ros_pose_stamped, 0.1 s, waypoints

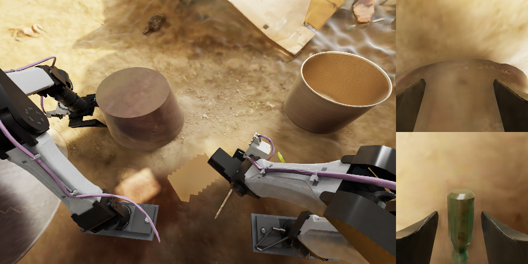R 181 -129 25, 48 -27 -84, -49 -87 0, 54. L 367 458 71, 3 -1 -100, 98 20 3, 87. Camera 48 -18 647, 42 10 -90, 8 -99 -7
right_pose: {position: {x: 0.1807, y: -0.1294, z: 0.0254}, orientation: {x: 0.927, y: -0.242, z: 0.277, w: 0.073}}
right_gripper: {position: 0.0541}
left_pose: {position: {x: 0.3673, y: 0.4582, z: 0.0706}, orientation: {x: 0.634, y: 0.773, z: 0.008, w: 0.014}}
left_gripper: {position: 0.0870}

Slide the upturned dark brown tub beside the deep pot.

right_pose: {position: {x: 0.1799, y: -0.1347, z: 0.0531}, orientation: {x: 0.928, y: -0.244, z: 0.271, w: 0.080}}
right_gripper: {position: 0.0696}
left_pose: {position: {x: 0.3825, y: 0.4261, z: 0.0818}, orientation: {x: 0.648, y: 0.761, z: 0.004, w: 0.033}}
